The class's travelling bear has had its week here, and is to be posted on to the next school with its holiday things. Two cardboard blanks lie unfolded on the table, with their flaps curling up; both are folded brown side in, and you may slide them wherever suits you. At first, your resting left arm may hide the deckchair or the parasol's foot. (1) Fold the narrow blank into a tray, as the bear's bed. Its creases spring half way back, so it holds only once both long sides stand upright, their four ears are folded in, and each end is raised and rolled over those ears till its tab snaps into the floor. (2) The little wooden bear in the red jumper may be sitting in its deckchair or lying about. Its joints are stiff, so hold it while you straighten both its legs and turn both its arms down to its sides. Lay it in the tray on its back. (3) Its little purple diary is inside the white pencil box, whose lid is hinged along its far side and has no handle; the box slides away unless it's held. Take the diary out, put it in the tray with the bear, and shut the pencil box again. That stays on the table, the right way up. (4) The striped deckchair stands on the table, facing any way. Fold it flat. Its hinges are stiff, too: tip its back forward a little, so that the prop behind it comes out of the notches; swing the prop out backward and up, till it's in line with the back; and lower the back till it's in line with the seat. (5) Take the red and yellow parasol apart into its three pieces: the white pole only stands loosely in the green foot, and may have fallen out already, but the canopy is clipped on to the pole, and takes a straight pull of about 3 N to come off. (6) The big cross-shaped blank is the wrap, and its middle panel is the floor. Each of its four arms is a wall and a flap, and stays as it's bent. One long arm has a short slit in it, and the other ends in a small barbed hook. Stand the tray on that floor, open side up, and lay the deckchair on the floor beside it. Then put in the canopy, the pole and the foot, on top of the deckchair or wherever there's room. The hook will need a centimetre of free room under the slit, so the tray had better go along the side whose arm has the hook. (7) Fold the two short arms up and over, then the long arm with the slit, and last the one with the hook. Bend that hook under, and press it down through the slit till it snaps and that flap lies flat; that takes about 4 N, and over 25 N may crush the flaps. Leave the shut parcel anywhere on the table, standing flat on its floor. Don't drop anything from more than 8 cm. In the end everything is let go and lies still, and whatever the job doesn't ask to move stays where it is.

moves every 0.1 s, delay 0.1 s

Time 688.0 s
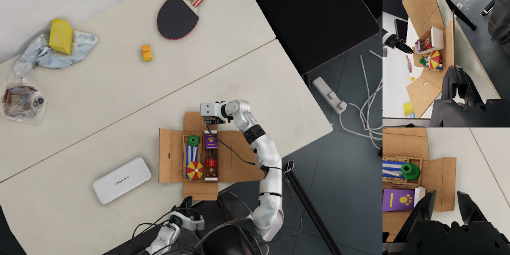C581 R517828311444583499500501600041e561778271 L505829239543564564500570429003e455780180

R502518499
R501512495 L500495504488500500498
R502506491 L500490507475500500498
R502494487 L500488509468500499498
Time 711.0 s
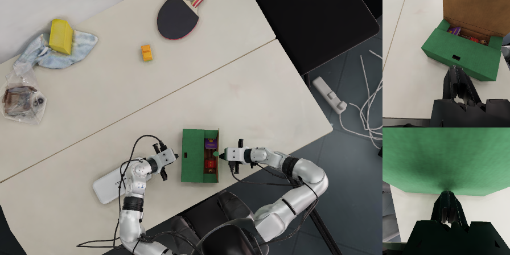C581 R529829274422563501502501600000e595771255 L492820275569565531544497410000e461777216

L499523503
L509520502
L513514502
L513505502
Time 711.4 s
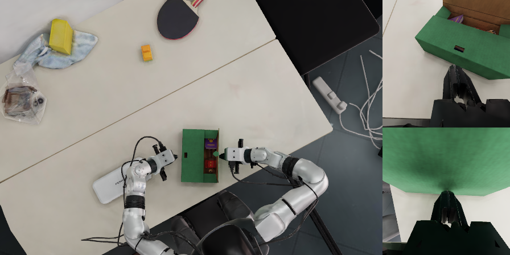C581 R529829274422563501502501600000e595771255 L492827275569565531543497410000e463781216

L512501501
L507499501
L504498501
R502493500 L503497501
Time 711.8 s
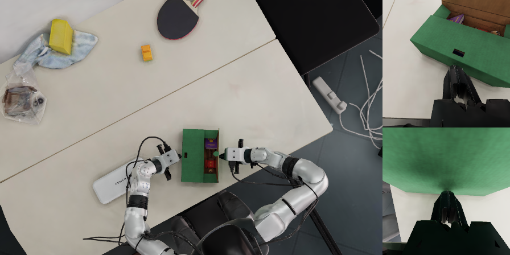C581 R529829274422563501502501600000e595770255 L495829275568566533545498410000e463782217

R503485500 L503497501
R503472500 L502497501
R501463499 L501497501
R499473499 L501497501
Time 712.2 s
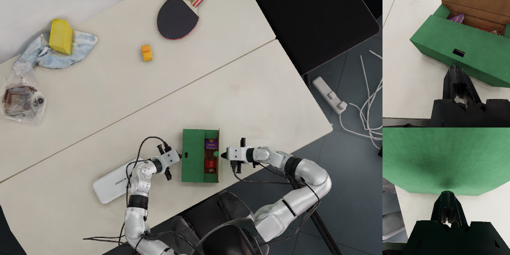C581 R531823275423564502502500600000e595765254 L495829275568566532544498410000e463782217

R497471499 L500497501
R497466499 L499497501
R498474500 L499498501
R496478499 L498499501
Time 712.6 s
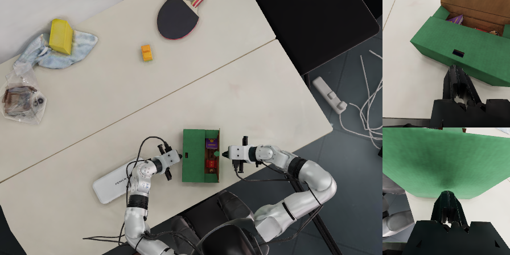C581 R531812275423564502502500600000e595756252 L496828275569565532543499410000e463782217

R495476500 L498500501
R491477501 L498500500
R486484500
R479494501
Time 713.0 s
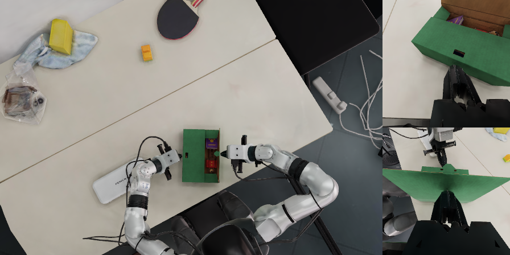C581 R527804275423563501501501600000e594753252 L496828275569565532543499410000e463782217

R474498501
R472504502
R473509503
R475515504
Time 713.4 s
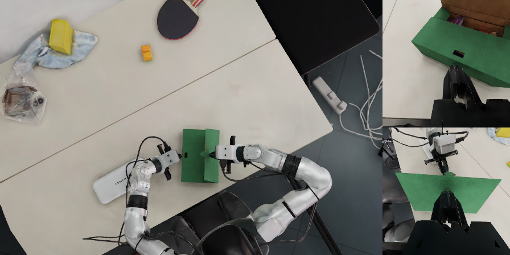C581 R518804274421561499501503600000e593762256 L495828275569565533544499410000e463782217

R478519505
R488516505501502497500
R491516505e489519507
R491516504
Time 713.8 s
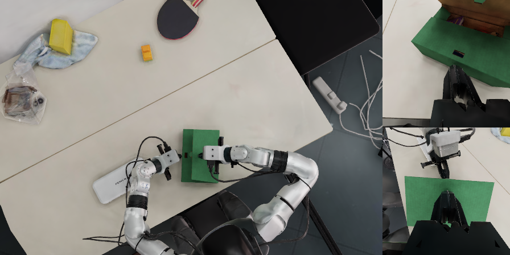C581 R510810274422563499501502600000e587773262 L495828275569565533544499410000e463782217

R489514504
R492511504
R494511504
R495510503
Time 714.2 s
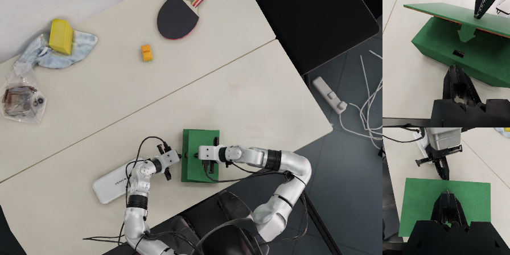C581 R506814274422563499501503600000e584777263 L495828275569565532544499410000e463782217

R495508503
R496506503
R496506502
R496506502
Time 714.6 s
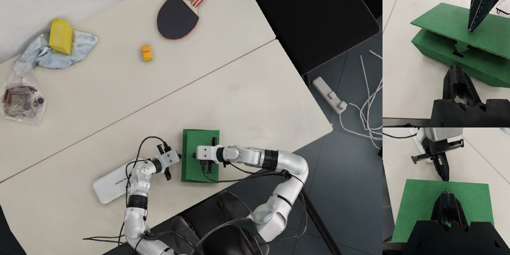C581 R505818274423563500502502600000e583780264 L495828275569565532544499410000e463782217

R496506501
R498504501
R499502501
hold
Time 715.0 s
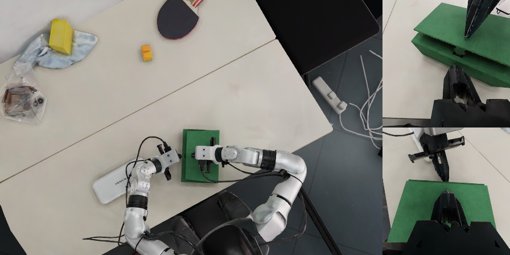C581 R504819275422563500502502600000e582781264 L495828275569565532544499410000e463782217

hold
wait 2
R499502500
R499505500
R499506500
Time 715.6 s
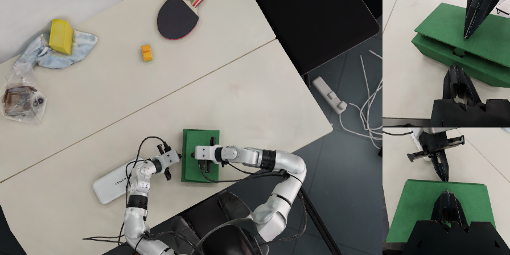C581 R504820275423563501502501600000e582782264 L495828275569565532544499410000e463782217

R499507500
R500507500
R500507500
R500509499
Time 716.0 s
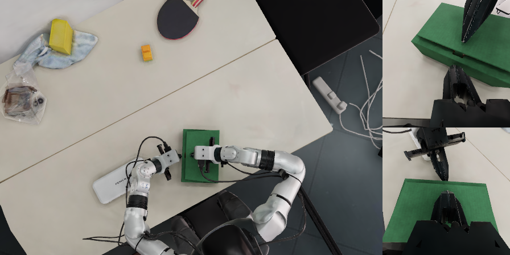C581 R503821275422562501502501600000e581783264 L495828275569565532544499410000e463782217

R501510499
R501506499
R502506499
R503506499
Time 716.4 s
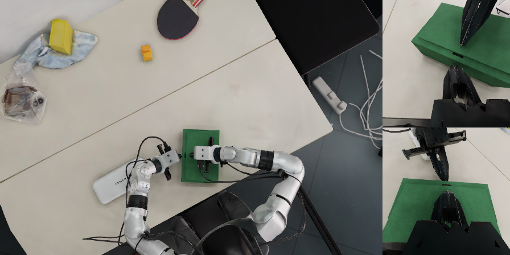C581 R503822275421562501502500600000e581784264 L495828275569565532544499410000e463782217

R503506499
R503506499
R503506499
R503506499
R503505499
R503505498
R503505498
R503505499
R503505499
R503505499
R507496499 L492493498
R510487499 L485485496
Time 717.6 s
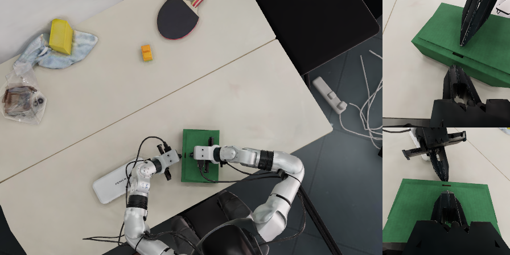C581 R503822275421561501501500600000e581783263 L495828275569565532544499410000e463781216

R513479499 L480480494
R509472499 L481478494
R515470498500499504530 L482476493500500500530
R523473498500499504530 L485474494500500499530
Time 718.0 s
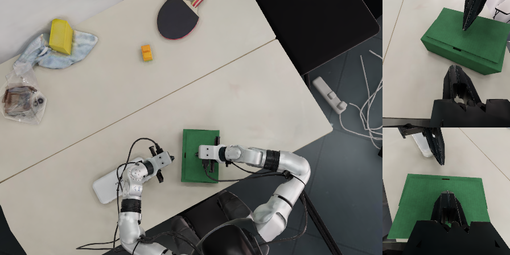C581 R510817275425566501503501600009e586777262 L487820273568565533544499410009e460777213

R524474498500499504520 L488476494500500499521
R511477498501498506500 L493484496
R508479498501498506531 L493486497500500500531
R509482499501498505531 L493487497500500500530
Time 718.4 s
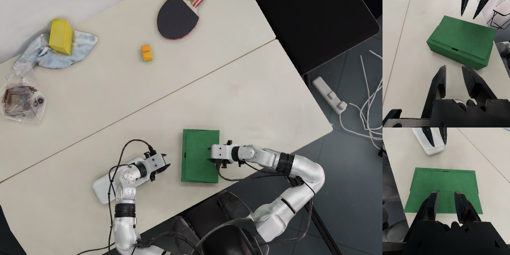C581 R519813275424565501503502600042e592768258 L484814271569565532543499410043e457773211

R510482501501499504517 L492487498500499500517
R506483500501499504500 L494489498
R504485500501499504500 L495491499
R503487500501499504500 L495492499
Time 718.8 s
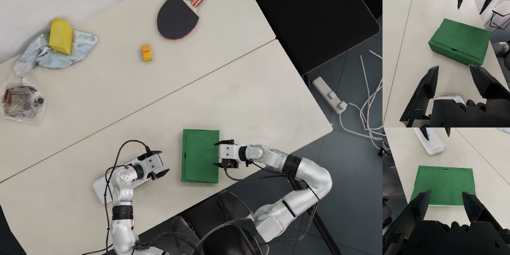C581 R523810275424565501503502600059e595762255 L482810270569565532543499410059e457771210

R503489501501499503500 L495493499
R503489501501499503500 L495493499
R503489501501499503500 L495493499
R502490501501500503500 L495493499
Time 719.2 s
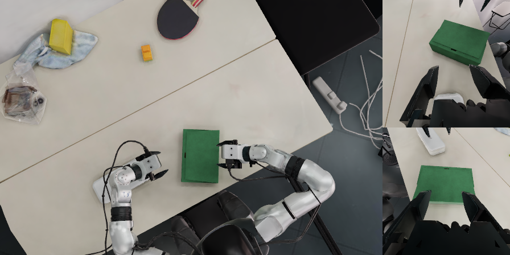C581 R526808275424565500502502600059e595758253 L481809269569565532543499410059e456770209

R500493502 L496495500
R499495501 L498497501
R498496501 L498498501
R498496501 L498498501
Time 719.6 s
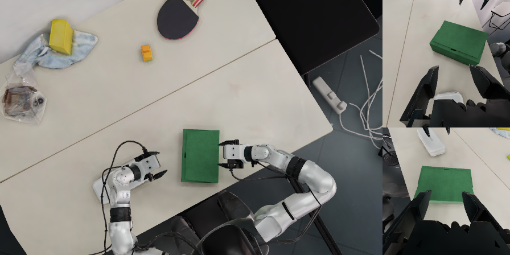C581 R526807275423564500502502600059e595755252 L481807269569565532543499410059e456770209

R498496501 L498498501
R498496501 L498498501
R499496501 L498499501
R499497501
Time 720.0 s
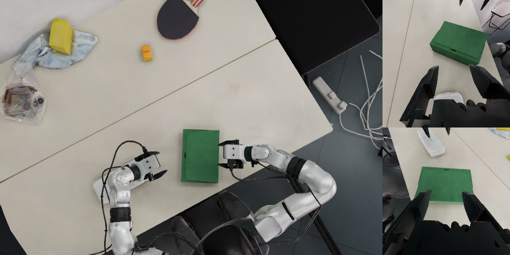C581 R526806275422563500502502600059e595755252 L481807269569565532543499410059e456770209

hold
hold
hold
hold
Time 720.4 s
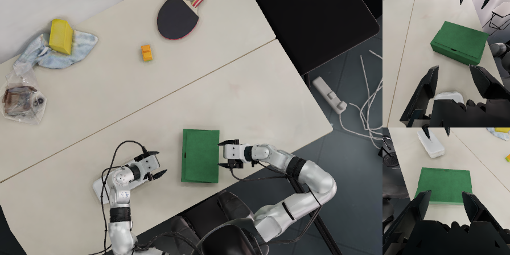C581 R526806275422563501502502600059e595755252 L481807269569565532543499410059e456770209

hold
hold
hold
hold
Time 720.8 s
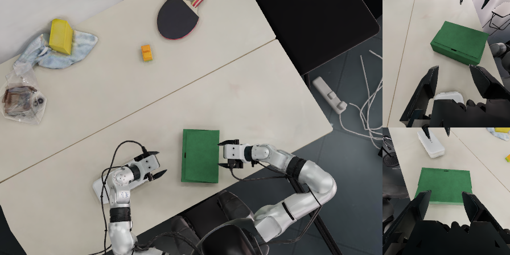C581 R526806275422563501502502600059e595755252 L480807269569565532543499410059e456770209

hold
hold
hold
hold
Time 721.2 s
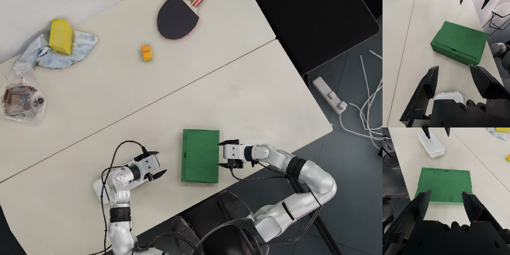C581 R526806275422563501502502600059e595755252 L480807269569565532543499410059e456770209

hold
hold
hold
hold
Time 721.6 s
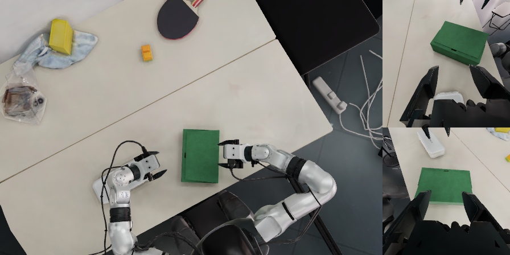C581 R526806275422563501502502600059e595755252 L480807269569565532543499410059e456770209

done
